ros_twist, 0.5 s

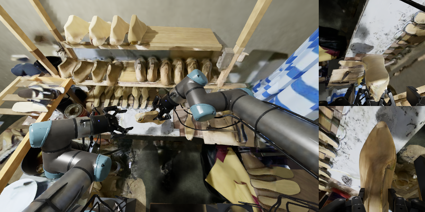R 461 101 194, -10 61 -79, -87 -43 -23, 43. L 400 211 250, 48 -69 -54, 88 43 22, 88. Camera 138 48 752, 56 4 -82, 4 -100 -2

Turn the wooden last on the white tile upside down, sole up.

right_twist: {linear: {x: 0.000, y: 0.000, z: 0.000}, angular: {x: 0.00, y: 0.00, z: 0.00}}
right_gripper: {position: 0.003}
left_twist: {linear: {x: 0.003, y: -0.004, z: -0.004}, angular: {x: 0.01, y: 0.01, z: 0.01}}
left_gripper: {position: 0.088}
